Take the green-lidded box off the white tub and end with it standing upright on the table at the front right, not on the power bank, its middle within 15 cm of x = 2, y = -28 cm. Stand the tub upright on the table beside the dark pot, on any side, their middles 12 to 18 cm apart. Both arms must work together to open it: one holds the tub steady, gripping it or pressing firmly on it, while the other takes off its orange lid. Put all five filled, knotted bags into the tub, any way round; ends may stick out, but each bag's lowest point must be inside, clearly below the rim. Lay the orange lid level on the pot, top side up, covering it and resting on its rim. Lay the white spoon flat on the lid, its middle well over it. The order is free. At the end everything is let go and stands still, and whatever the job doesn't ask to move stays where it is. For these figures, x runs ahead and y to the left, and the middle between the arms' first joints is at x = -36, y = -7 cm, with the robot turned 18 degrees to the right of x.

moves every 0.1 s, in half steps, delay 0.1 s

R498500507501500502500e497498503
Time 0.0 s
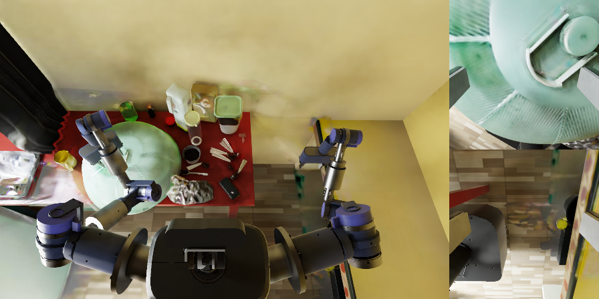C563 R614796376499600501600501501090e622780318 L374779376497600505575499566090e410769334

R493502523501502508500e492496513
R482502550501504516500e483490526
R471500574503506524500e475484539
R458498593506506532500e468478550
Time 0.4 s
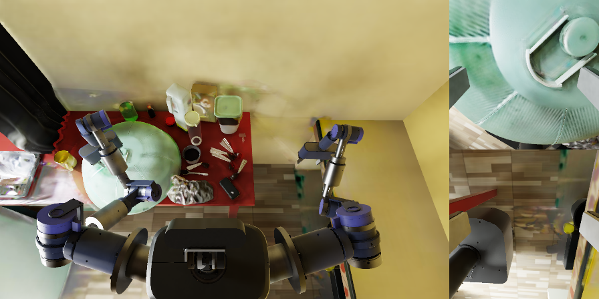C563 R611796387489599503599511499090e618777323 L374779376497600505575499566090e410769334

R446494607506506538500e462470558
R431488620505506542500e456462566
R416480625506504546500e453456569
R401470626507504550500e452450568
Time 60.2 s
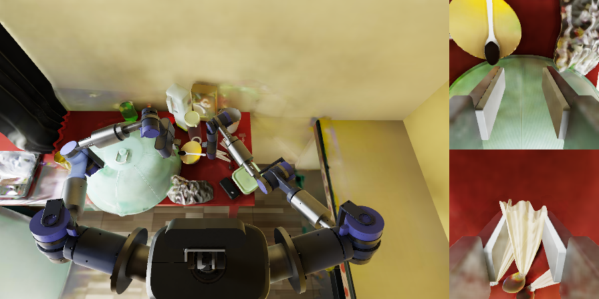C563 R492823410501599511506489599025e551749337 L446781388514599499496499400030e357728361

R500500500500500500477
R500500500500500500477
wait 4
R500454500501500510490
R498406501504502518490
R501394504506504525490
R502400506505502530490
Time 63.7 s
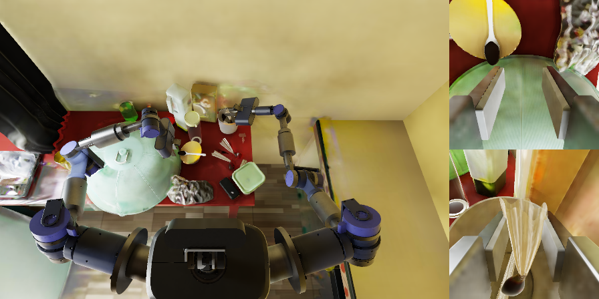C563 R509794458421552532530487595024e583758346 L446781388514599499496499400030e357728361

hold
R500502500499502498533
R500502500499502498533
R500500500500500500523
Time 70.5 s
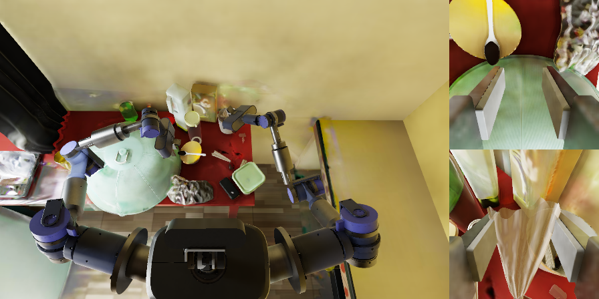C563 R506771444441556558568497573038e587772333 L446781388514599499496499400030e357728361

R509464556522496529490
R509462556522496529490
R509464556521498527490
R508462558522498529490
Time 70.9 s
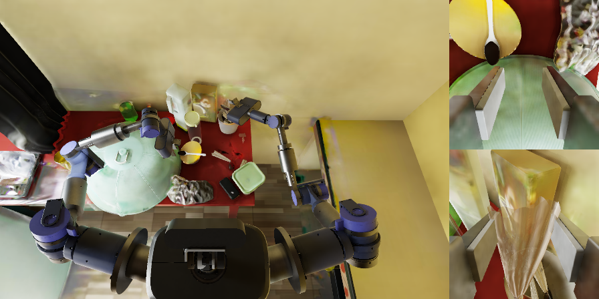C563 R507764454431536563567498574038e590773331 L446781388514599499496499400030e357728361

R505478534512500517490
R503496510
hold
hold
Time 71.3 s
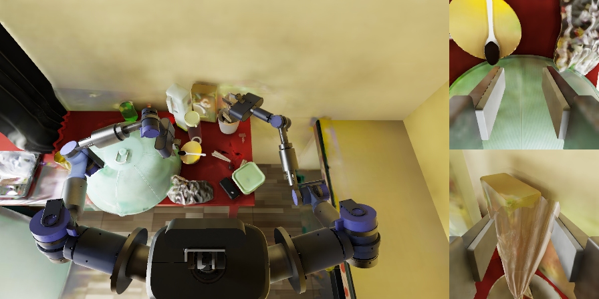C563 R508762459429527565567500574038e591774331 L446781388514599499496499400030e357728361

hold
R496518499500498500490e503502497
R486560496501494502490e509508489
R484610497e515516481
R497644499e517518476
R513642502497504499490e516516476
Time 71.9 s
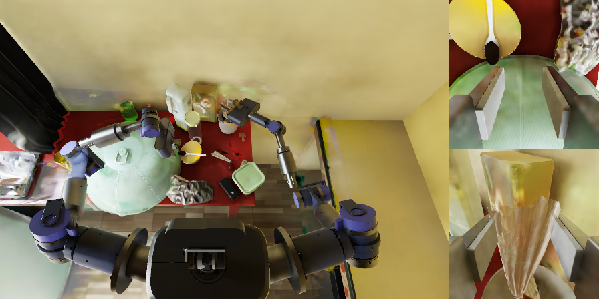C563 R506785459427526563565499576038e593776328 L446781388514599499496499400030e357728361

R517600501497506499490e512512484
R508542499e506506492
R502508499
hold
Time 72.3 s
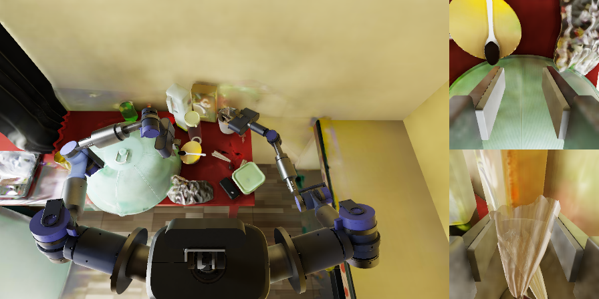C563 R507793459428527564567500575038e595778326 L446781388514599499496499400030e357728361

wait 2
R500500500500500500524
R500500500500500500524
R500502500500500500517
hold
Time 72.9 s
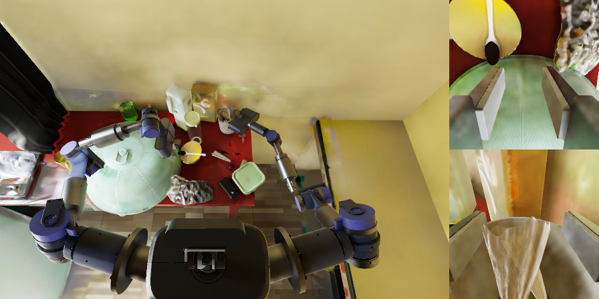C563 R508793459428527564567499575061e595778326 L446781388514599499496499400030e357728361

hold
hold
hold
hold
R528470475
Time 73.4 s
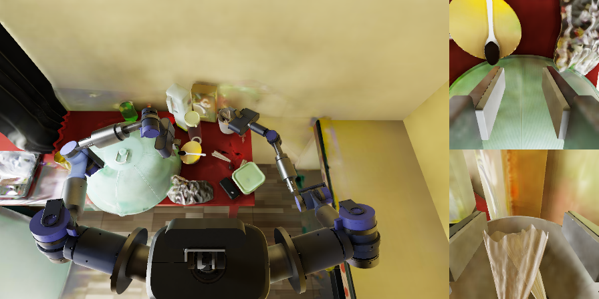C563 R508792458428527564567500575061e598778325 L446781388514599499496499400030e357728361

R553440450
R537438451493496485500
R505444456485494473500
R489436464484492469500
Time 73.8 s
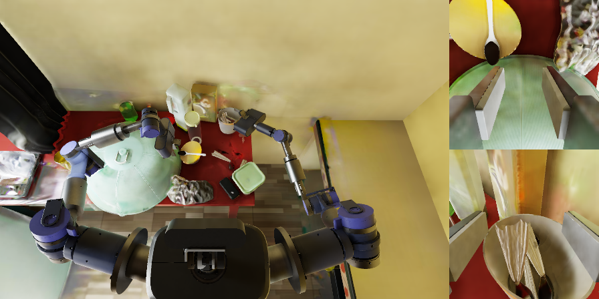C563 R514782449430537561565500576061e603778325 L446781388514599499496499400030e357728361

R485440465482492468500
R490460482492496482500
R497484497
hold
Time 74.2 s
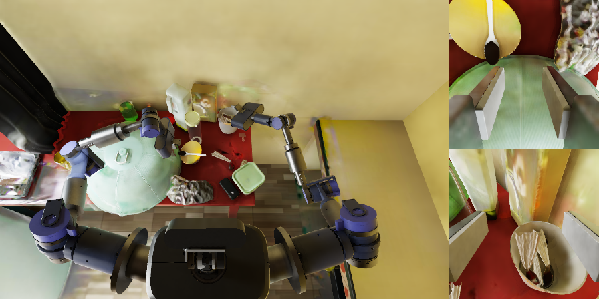C563 R511773444433550555562496578061e603773334 L446781388514599499496499400030e357728361

hold
hold
R485518492495496497500e492496507
R445560471481490487500e466486519
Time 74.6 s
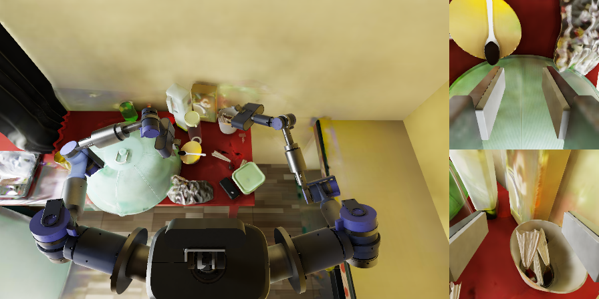C563 R509778443434555552561498580061e599771336 L446781388514599499496499400030e357728361

R401610439468482472500e436470535
R383638407460474460500e412456547
R399646387456474447500e398442549
R439632385459478437500e393430546
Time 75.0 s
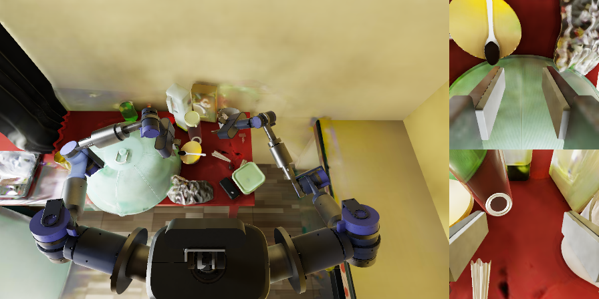C563 R490808423452585521547505588061e584763343 L446781388514599499496499400030e357728361

R485602400468482432500e399426540
R522570424478488436500e413430530
R537536453486494448500e433442519
R531512478494498468500e459464511
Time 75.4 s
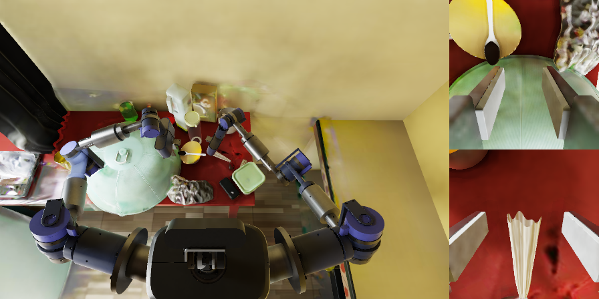C563 R493821409488599504542501591061e570752348 L446781388514599499496499400030e357728361

R511500494498500488500e484486503
hold
hold
hold
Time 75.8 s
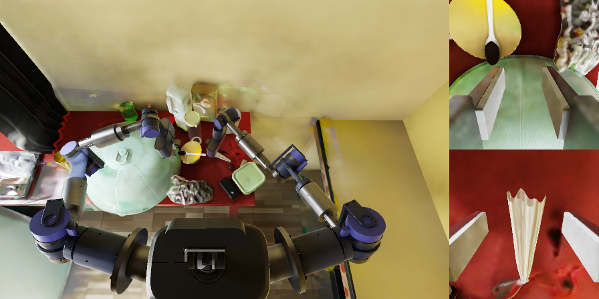C563 R495822409493600503542500591061e566750349 L446781388514599499496499400030e357728361

hold
R504518501500502500500e500508494
R510552499500506500500e499520484
R514560498500508500500e500524479
R508532498e500514487
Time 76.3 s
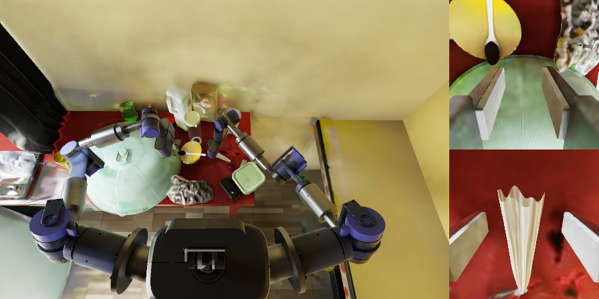C563 R497830409494600504546499589061e566751347 L446781388514599499496499400030e357728361

R501508497
R499500498
hold
hold
R499500503500500500460
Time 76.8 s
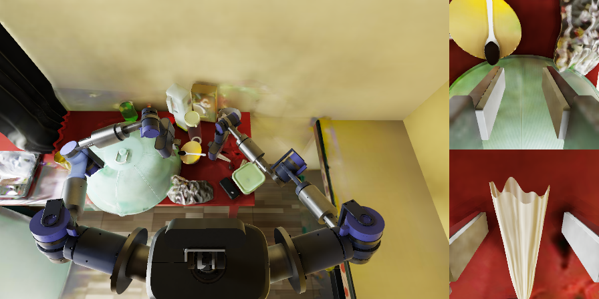C563 R497830408494600504546499589061e566752346 L446781388514599499496499400030e357728361

R500500500500500500460
R499500498500500500460
R500502500500500500470
R500500500500500500472
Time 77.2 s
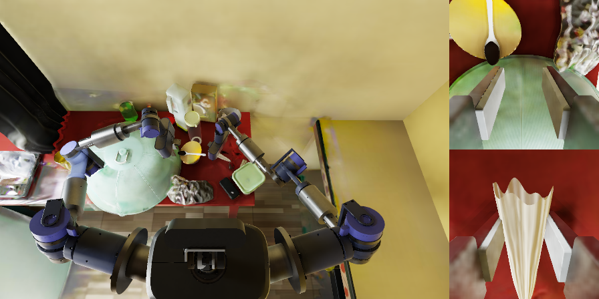C563 R497830408494600504546500589028e566753346 L446781388514599499496499400030e357728361

R500500500500500500473
R500500500500500500473
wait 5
R498464501504498507490
R498426501509498516490
R501424502514496523490
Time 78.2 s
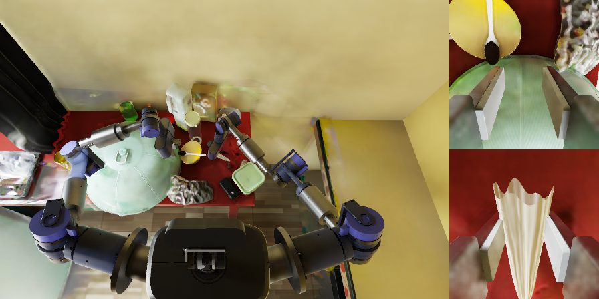C563 R495822408488599507545499589028e571756345 L446781388514599499496499400030e357728361

R503434501515494529490
R504438501516494531490
R504438501516496531490
R504438505517496533490e552542467
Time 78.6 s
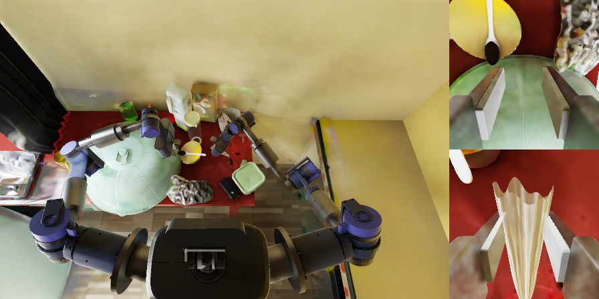C563 R495807408466592518541498591028e584765342 L446781388514599499496499400030e357728361

R504436511518494532490e548536466
R508436525518494530490
R511438536515494529490
R515438554515496529490
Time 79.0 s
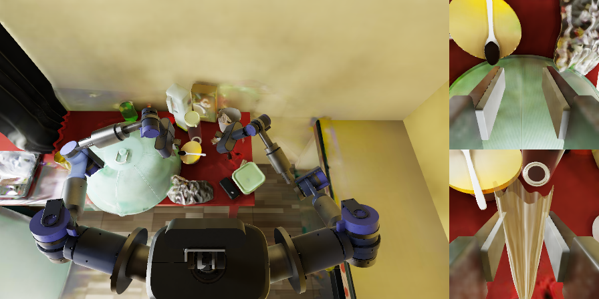C563 R496794413445579526537495593028e594770337 L446781388514599499496499400030e357728361

R517438568516496531490
R521438581516496531490
R524438589515496529490
R524438591515496529490
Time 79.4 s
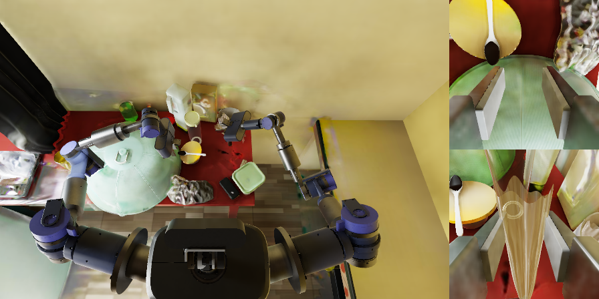C563 R500779431426559533534491593028e600769339 L446781388514599499496499400030e357728361

R524436591515496529490
R524436591513496529490
R522434590513496529490
R522434590515496529490
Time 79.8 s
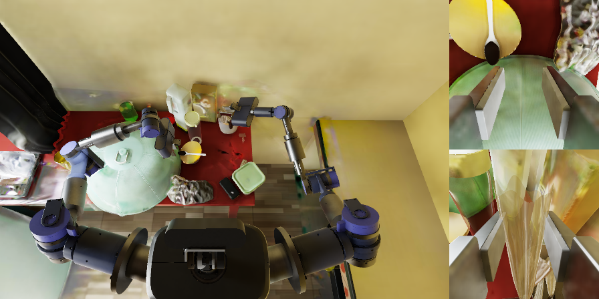C563 R504767448416541535533488594028e600765344 L446781388514599499496499400030e357728361

R523434591516496531490
R512460553508498518490
R502484514
R500498500
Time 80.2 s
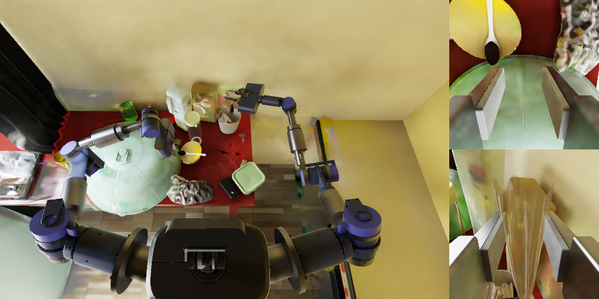C563 R508759460411527537534486593028e598759349 L446781388514599499496499400030e357728361

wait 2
R498516501e497500499
R494552502500498500490e497504497
R493596504e494506494
R497628503e491510490
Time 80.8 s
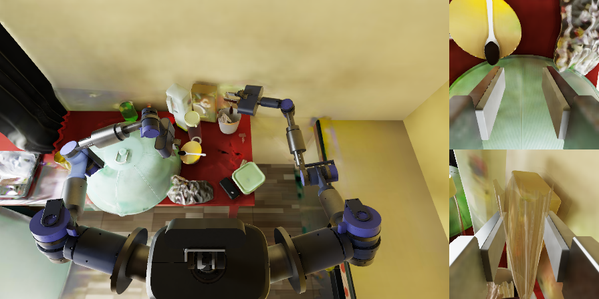C563 R507773461410527536532485593027e597760348 L446781388514599499496499400030e357728361

R501636497e490510488
R505620494e491508492
R505578496e494506494
R503530497e499504496
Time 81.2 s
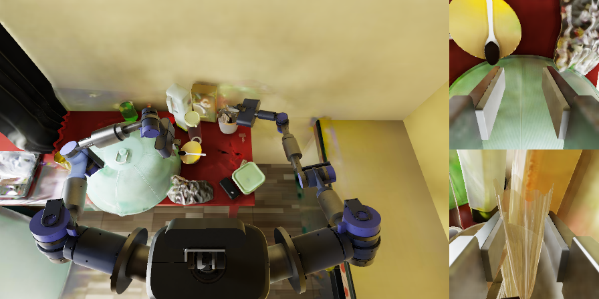C563 R508793460410527535533486593027e596761347 L446781388514599499496499400030e357728361

R500504500
hold
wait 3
R502500499500502500522
R500502500500502500522
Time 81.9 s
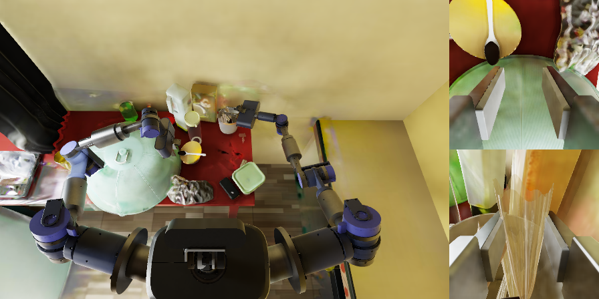C563 R508793460411527536533486593034e596761347 L446781388514599499496499400030e357728361

R500502500499500498515
hold
hold
hold
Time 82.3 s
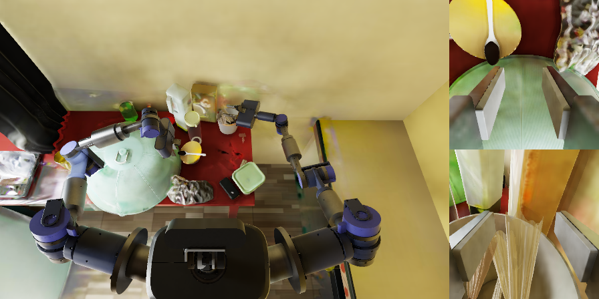C563 R508793461411527536534486593049e596762347 L446781388514599499496499400030e357728361

hold
hold
R533472485
R566444471
R559454467491510497500
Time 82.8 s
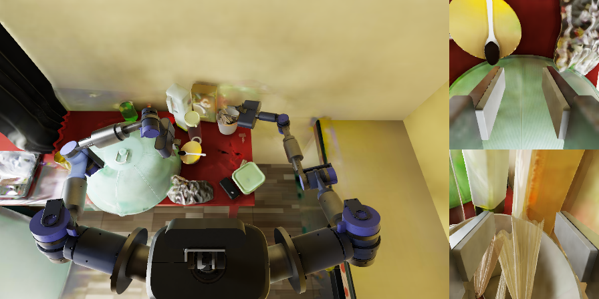C563 R513787457411527535533486593049e601765343 L446781388514599499496499400030e357728361

R532470467479520494500
R518478465476522491500
R514478466478522490500
R513478467478524490500
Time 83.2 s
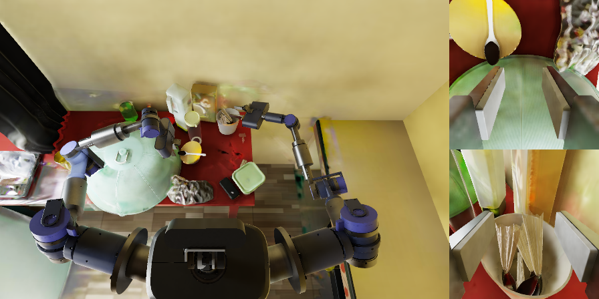C563 R518781450418539543547501588049e611771337 L446781388514599499496499400030e357728361

R510478465476524491500
R511478467476522489500
R511476467476522489500
R511474467476522491500
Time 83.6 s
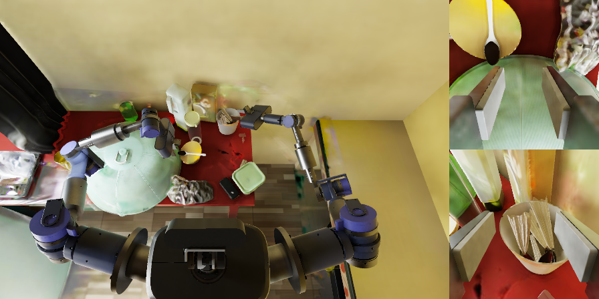C563 R521777443430553547562514577049e614771336 L446781388514599499496499400030e357728361

R511474467476522491500
R506482479488512495500
R501490496
hold
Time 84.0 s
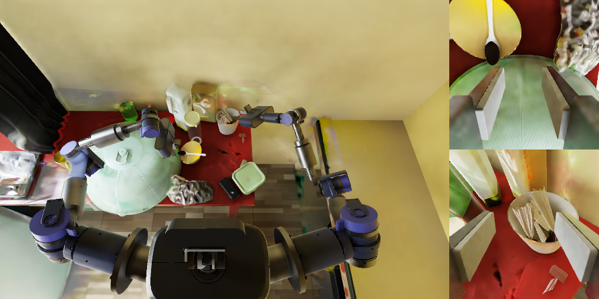C563 R523774439437561548570518569049e614770338 L446781388514599499496499400030e357728361

hold
hold
R500504500496504501500e494500500
R507524502487510498500e482502502
R514548504474520496500e465502501
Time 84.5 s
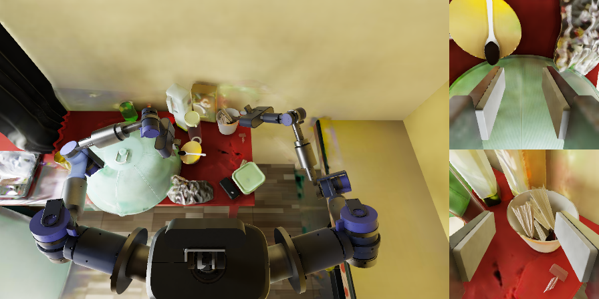C563 R524777439439563547572521566049e611770338 L446781388514599499496499400030e357728361

R519568500463530495500e450502501
R522584491455536495500e439502498
R525598473447542492500e430500497
R525606452442546489500e423498495
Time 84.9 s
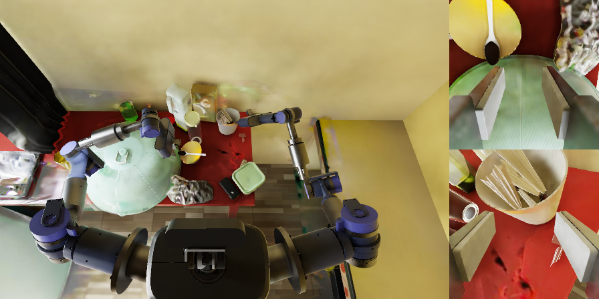C563 R529795437454581538588534534049e600770338 L446781388514599499496499400030e357728361

R521606433439548486500e420496492
R517600413438550482500e417492490
R510584398440548481500e421490489
R506568391445544480500e429488487
